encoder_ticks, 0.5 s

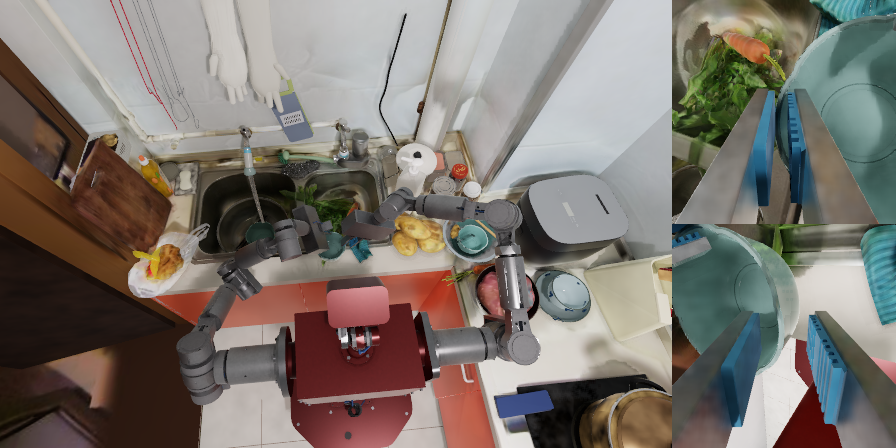R joints 19 89 143 74 145 -40 -136, 382 -23 324, -1 49 -87, 0 -87 -49, 25. L joints -141 -97 150 -107 -34 104 -2, 428 47 322, 34 -37 -87, -93 -25 -26, 7. Camera -123 44 1408, 47 -3 -88, -8 -100 -1
2269,3056,3678,2894,3701,1590,497,25,438,947,3754,834,1666,3229,2023,7

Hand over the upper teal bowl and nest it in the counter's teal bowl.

2245,3080,3666,2884,3697,1615,502,0,441,948,3758,830,1669,3227,2018,0
